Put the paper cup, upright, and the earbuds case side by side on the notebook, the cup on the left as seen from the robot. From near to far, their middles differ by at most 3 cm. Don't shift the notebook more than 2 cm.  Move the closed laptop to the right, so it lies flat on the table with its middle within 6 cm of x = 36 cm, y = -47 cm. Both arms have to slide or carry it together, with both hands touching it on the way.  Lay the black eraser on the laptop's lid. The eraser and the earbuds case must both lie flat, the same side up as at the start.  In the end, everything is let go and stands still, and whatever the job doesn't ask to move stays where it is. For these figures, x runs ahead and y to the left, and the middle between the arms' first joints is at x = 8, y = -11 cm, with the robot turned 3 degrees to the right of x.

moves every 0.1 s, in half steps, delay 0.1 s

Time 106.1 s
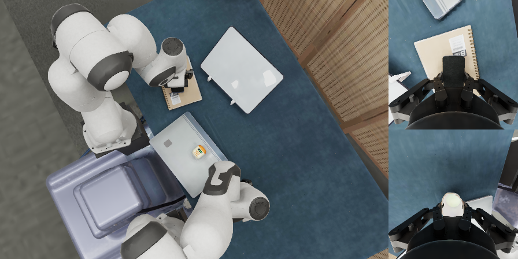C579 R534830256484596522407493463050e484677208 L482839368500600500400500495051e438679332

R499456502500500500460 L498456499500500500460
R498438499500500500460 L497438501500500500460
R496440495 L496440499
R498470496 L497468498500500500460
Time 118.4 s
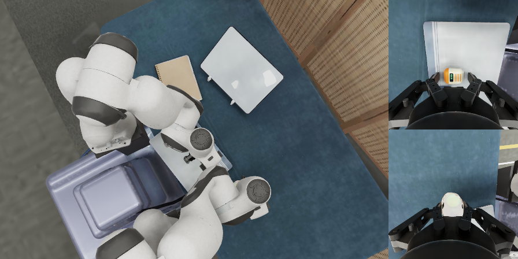C579 R545819250500600500407500463050e472677206 L505838290500600500422500437077e449681314

hold
hold
hold
L499500502500500500460
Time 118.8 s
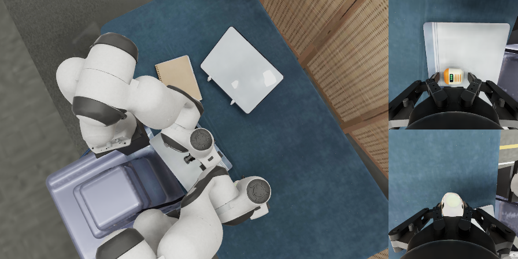C579 R545819250500600500407500463050e472677206 L505838290500600500422500437077e449681314

L500500500500500500460
L500498500500500500460
L500498500500500500460
L500498500500500500460
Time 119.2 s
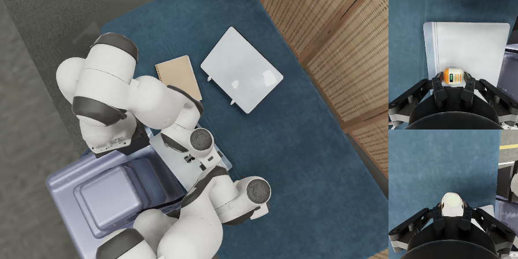C579 R545819250500600500407500463050e472677206 L505838290500600500422500437054e449681314

L500500500500500500460
L500478500500500500460
L500456500500500500460
L499438502
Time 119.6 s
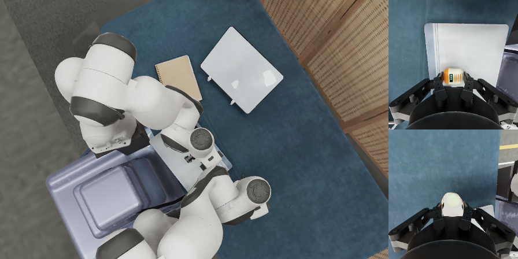C579 R545819250500600500407500463050e472677206 L506836290500600500422500437051e446681313

L496440502
L497470501
L498492499
L498506499
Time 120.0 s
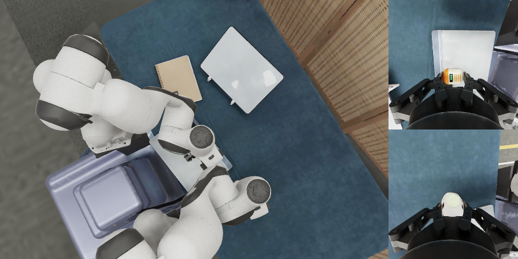C579 R545819250500600500407500463050e472677206 L505826290500600500422500437051e432678310

hold
hold
hold
R488498518 L496500528
R475496538 L490500556
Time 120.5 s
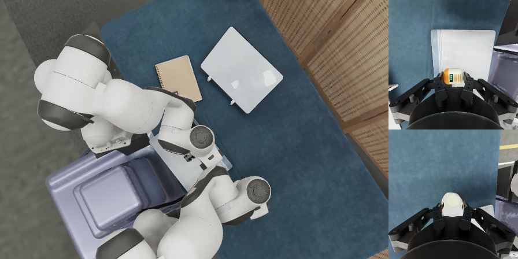C579 R545819251500600500407500463050e472677206 L505827291500600500422500437051e432677311

R465494554 L486498577
R467492550498500499490 L487498571
R470492545 L487498563
R467494547 L487498568
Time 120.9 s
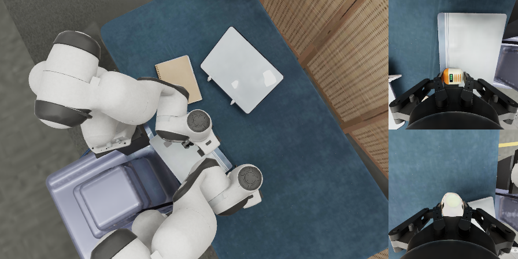C579 R539818260501600500407500463050e471677207 L503827304500600500422500437051e429677312

R467494547 L486498569
R468494546 L487498568
R468494548 L485500567
R465496549 L485498567
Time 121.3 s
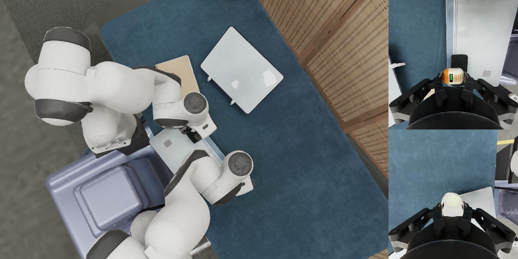C579 R533817269501600499407501463050e470677208 L500827318500600500423500437051e426677314

R468496548 L484498568
R469496547499502502490 L485498567
R469494547 L484498568
R467494547 L484498568
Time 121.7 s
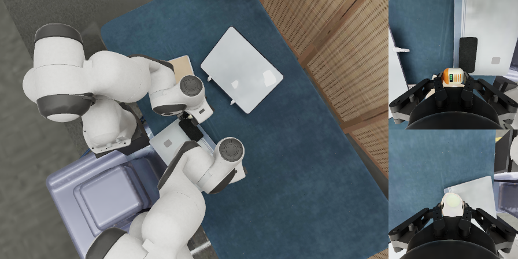C579 R526816280501600499407500463050e471677211 L497826333500600500423500437051e424677316

R467494547 L479498568
R467496547 L479498565
R468496548497500501490 L477500564
R469496547 L476502563
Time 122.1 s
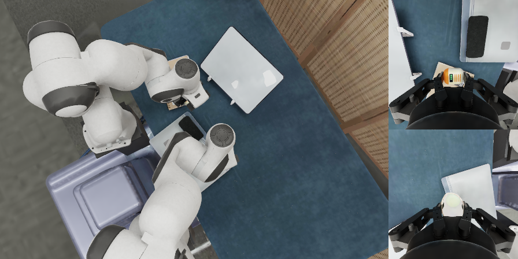C579 R519815290501600499407500463050e473677213 L493826347500600500423500437051e424677319

R482496527 L485502538
R483496522 L490518527
R483496522 L494530520
R479496532 L490536527
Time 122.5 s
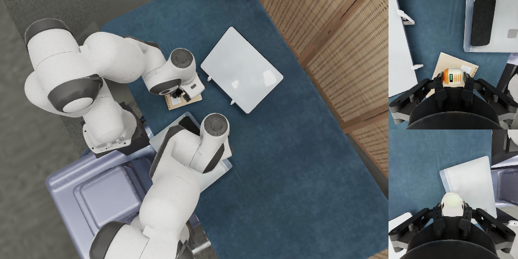C579 R515814296501600498407500463050e474677216 L490829354500600500423500437051e426677321

R489498517 L495518518
R495500508 L501514506
R492498509 L502518501
R487498516 L500524500
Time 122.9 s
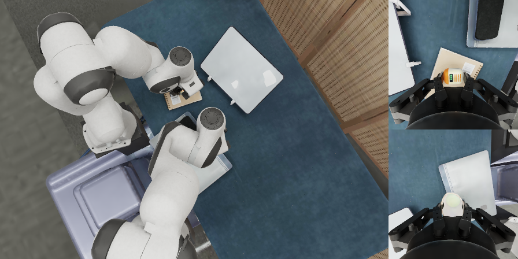C579 R514814299501600498407500463050e475677218 L489832356500600500422500437051e432677325

R490498512 L502520501
R493498510 L502514501
R495498508 L500516500
R492498509 L500516500
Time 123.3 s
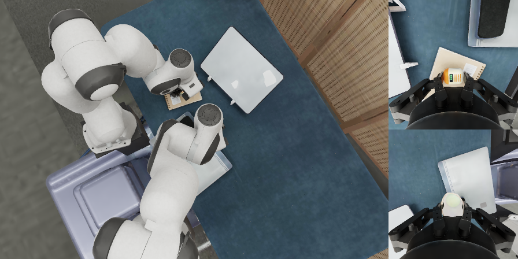C579 R512814302501600498407500463050e476677219 L489837356500600500422500437051e438679328

R492498509 L502514501
R495498504 L502508501
hold
hold
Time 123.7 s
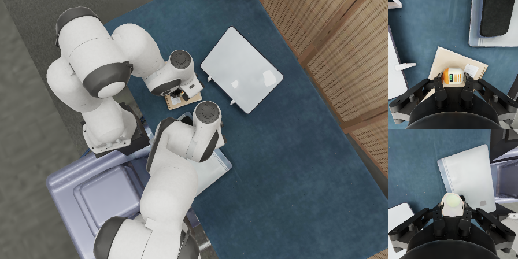C579 R511814303501600498407500463050e476677219 L489839356500600500422500437051e441679329

hold
hold
L500500500500500500534
L499500502500500500534
L498472503500500500534
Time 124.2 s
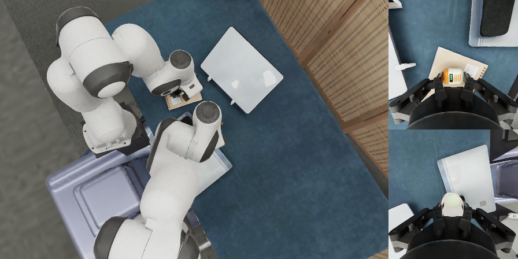C579 R511814303501600498407500463050e476677219 L489839356500600500422500437058e438679328

L496442507500502500527
R489500524 L482436527500506500519
R479502546 L468458546501510503511
R472502565 L459486562501512503500
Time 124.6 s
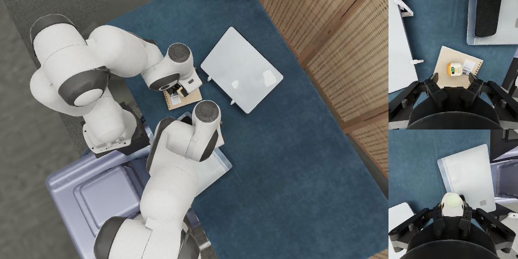C579 R510814306501600498407500463050e477678220 L488829360501600500421501439084e427677323

R474504562 L467488562500512500500
R478502560 L468484560500512500500
R473502559498498499490 L464484558499512502500
R472504561 L464486558499510502500
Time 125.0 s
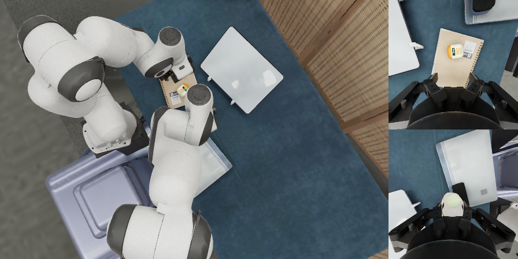C579 R503814319501600498407500462050e483680229 L480826374500600500415500447085e423677325

R474502562 L466486559500510500500
R474504562 L464486558500512500500
R475502560 L465486556502512501500
R474502562 L468486556499512502500
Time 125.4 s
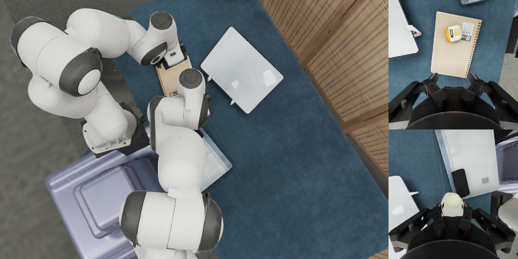C579 R498814331501600498408500462050e489683237 L473823386500600500411501454085e421677326

R473502563499498502490 L465488556499510502500
R474502565 L467490557499510502500
R474504565 L468490556500512500500
R474502565 L469488554500512500500
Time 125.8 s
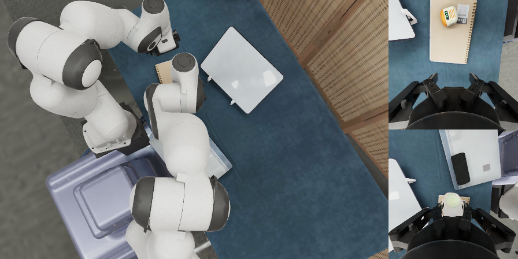C579 R492815344501600497408499461050e493688245 L467821397500600500407500462085e421677328

R472502565 L467488555500510500500
R474502565 L467488555499510502500
R473504566 L470490552499510502500
R472504565500498500490 L472490553499510502500
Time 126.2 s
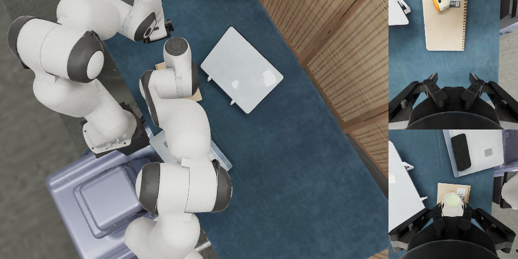C579 R487815355501600497408499461050e494693253 L461819407500600501405500468085e421677331

R471502567 L470490552500510500500
R473504566 L468490553500510500500
R475506567 L469488551498510499500
R485506541 L483494530497506501500
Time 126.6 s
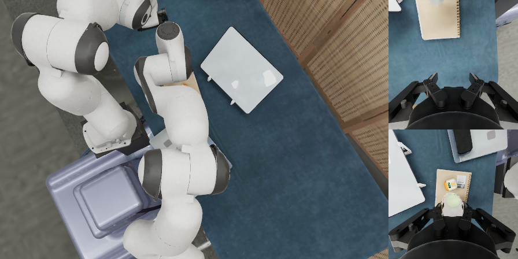C579 R481816370501600497408500460050e494701263 L455816419500600501403500477085e423678334

R487518530 L485496526499504502500
R492526523 L485496526500506500500
R486534532 L480492535500506500500
R492532523 L482494527499504502500
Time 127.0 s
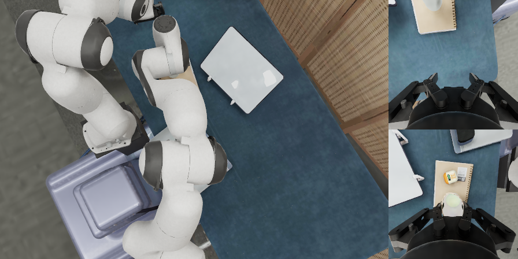C579 R479820374501600497408500460050e494706268 L452815424500600501402500480085e425679337

R499522509 L490496515499504502500
R501520503 L491498513
R498520503 L490498512498502499500
R498518506 L492498512
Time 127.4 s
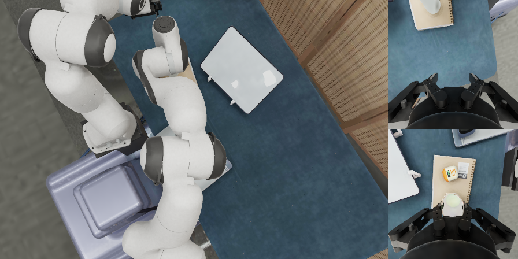C579 R478824376501600497408500460050e493710271 L450814428500600501402500482085e426679338

R499514504 L493498510500502500500
R499514504 L493498510
R498516503 L492498509500502500500
R499512504 L494500506
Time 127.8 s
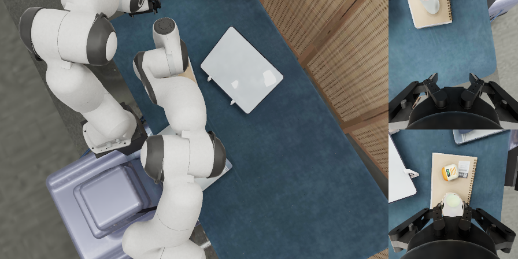C579 R478828376501600497408500460050e493711272 L449814431500600501401500484085e427679339

R499504504
R499504504
R499504504
R499504504
R501504503
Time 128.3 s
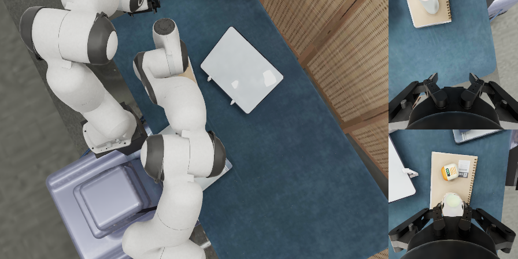C579 R478828376501600497408500460050e493712272 L448814431500600501401500484085e427679340

R499504502
R499504502
R499504502
R499504502
R499504502
R499504502
R499504502
R499504502
R499504502500500500536
R499504502500500500536
R499474502500500500536
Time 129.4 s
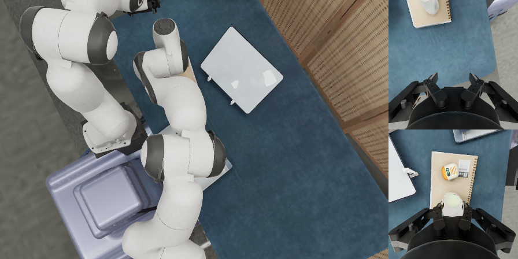C579 R478828376501600497408500460054e493711272 L448814431500600501401500484085e427679340

R500440500500500500528
R505426477499506502519 L514500475500506500500
R511442454496510502510 L526502453500514500500
R519484434497516505500 L536502435500516500500
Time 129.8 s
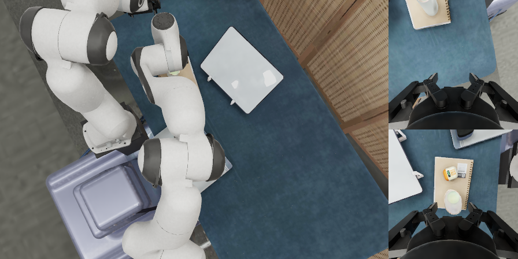C579 R479817373501600496407499464085e493706267 L451814426500600500401500489085e426679338

R519502431497520505500 L532502437500514500500
R517508427497520505500 L530502440502514501500
R516506429498520503500 L532502440503516499500
R516502432498520503500 L533502438501516498500
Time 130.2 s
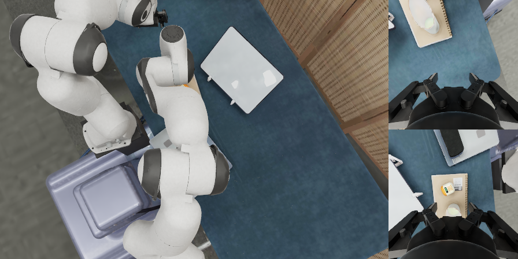C579 R483819361498600494403496476085e494699260 L457815416499600500400499499085e422678332

R519504431498520503500 L532504437501514498500
R518504433497520505500 L532502440500514500500
R518504433497520505500 L533502438501516498500
R518504433497520505500 L532502440501516498500
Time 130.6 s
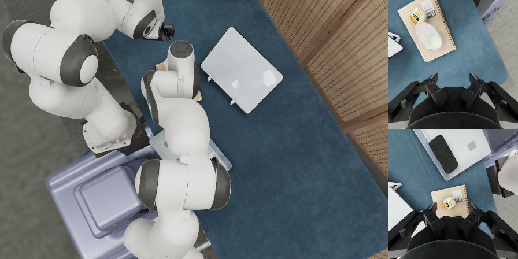C579 R488820346494600492400493493085e494692252 L464816402500600500401500512085e417677327

R518504433499520504500 L533502438503516499500
R516506432499520504500 L532504437502514501500
R516506432499520504500 L533502438500514500500
R514504435497520505500 L533502438500516500500
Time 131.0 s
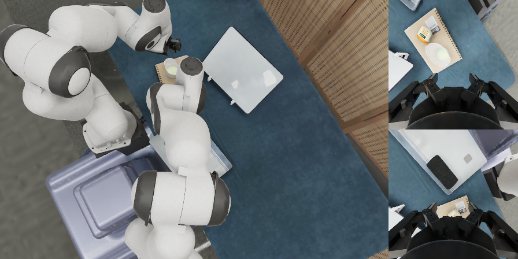C579 R491822335490599493401491506085e492688245 L470816391499600500402499522085e414677323

R516504436498518506500 L533502438501516498500
R517504437499518504500 L533502435501514498500
R516506436499518504500 L532502437501514498500
R516506436499518504500 L530502436498516499500
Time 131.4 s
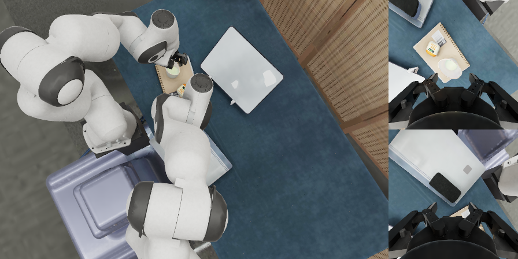C579 R495824321486599493403487522085e490684238 L477817377499600501406499535085e412677320

R516504439499518504500 L531504434498516499500
R517504437499518504500 L527504434499514497500
R515506438499518504500 L526502431501514498500
R515506441499518504500 L520502429498516499500
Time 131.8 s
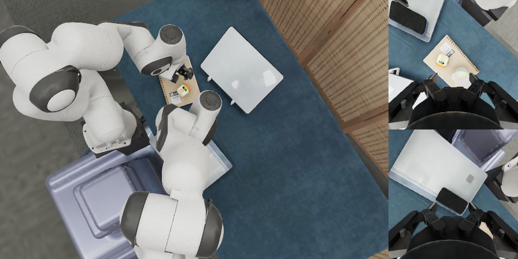C579 R498825310482598494407485534085e488681232 L483818365500600500410500544085e410677318

R516506439499518504500 L518502428496516499500
R515504441501518506500 L513502429487516498500
R516504439502518504500 L508502426479518498500
R516506439501516503500 L502502425476520501500
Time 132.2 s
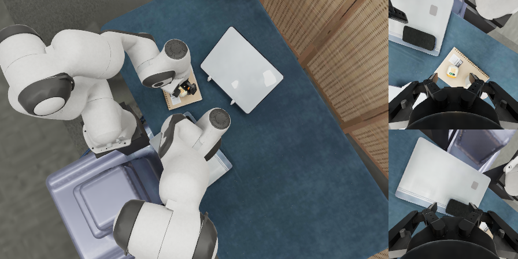C579 R502826299478598497413482546085e485679227 L486819351499600495416502555085e407678318

R515506441499516504500 L499500425476518501500
R515506445501518506500 L493500426476518504500
R516506443501518506500 L488500427475518502500
R514506442502516504500 L482502429476520504500
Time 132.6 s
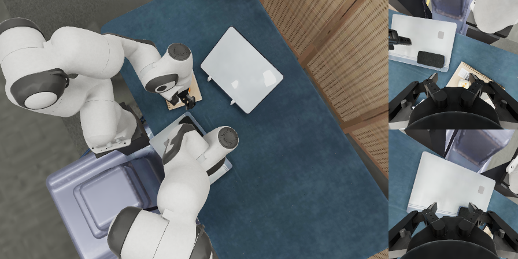C579 R506828287475597500421480557085e482678222 L485819336495597478425511565085e405678323

R514504442502516504500 L481500427476518504500
R516504443502516504500 L475500429477518506500
R515506445499516504500 L477500430475518505500
R506504468501510503500 L487500458486510503500
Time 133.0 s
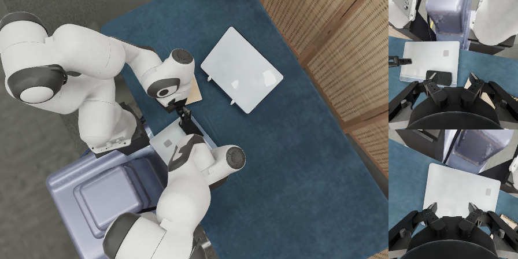C579 R509830274473596504430477568085e480677218 L479819320486591462435520573085e406678327

R507502471501508503500 L491512466489508502500
R507500471502510501500 L487518465488512504500
R509502461501510503500 L485522457485512505500
R503500478 L496512481493506503500
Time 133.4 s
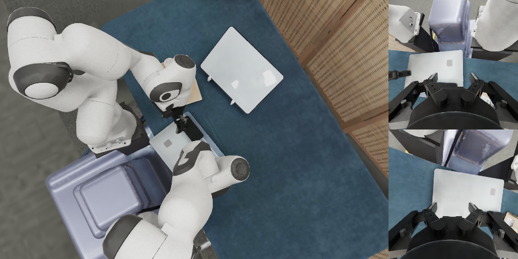C579 R511830268472596506435476572085e479677216 L477822312480587455439525576085e410678329

R502500487502504501500 L502514494
R502500487502504501500 L501520498
R503502481502506501500 L498524496
R502500482 L499520497
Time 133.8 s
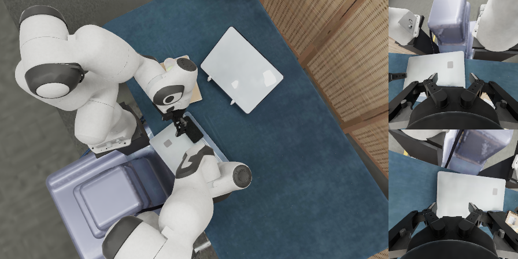C579 R512831266471595508438475574085e479677215 L476826312479587455440525576085e417677329

R502500487501502503500 L501514498
R500500488501504503500 L499516497
R502500487 L499516497
R502500487502502501500 L499516497
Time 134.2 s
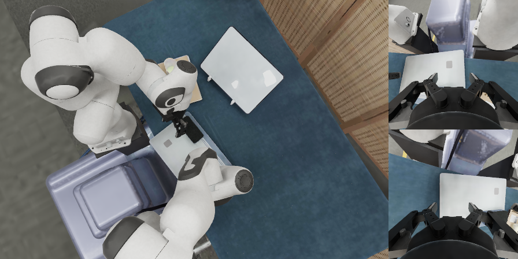C579 R513831264471595509439475575085e479677215 L476828311480587455440525576085e422677328

R499500490 L501510498
R498498496 L501504498
hold
hold
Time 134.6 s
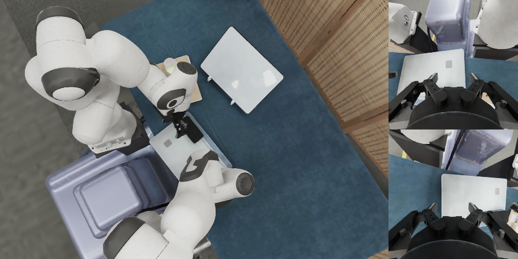C579 R513831263470595509440474576085e479677214 L477830311480587455440525576085e425677328

hold
hold
hold
hold
hold
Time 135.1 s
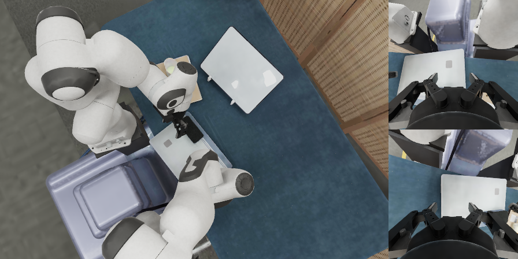C579 R513831263470595509440474576085e479677214 L477830311480587455440525576085e425677328

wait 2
R500514500 L500514500
R502528501 L500528500
R503540502 L502540501
R504540505 L506540499
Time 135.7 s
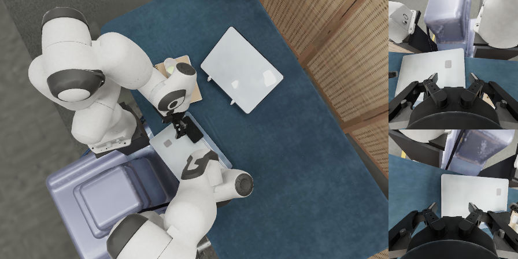C579 R513834262470595509440474576085e482677217 L476833311480587455440525576085e430677326

R502528508 L509530497
R498522506 L505524496
R497514508 L505514496
R496510507 L506510494
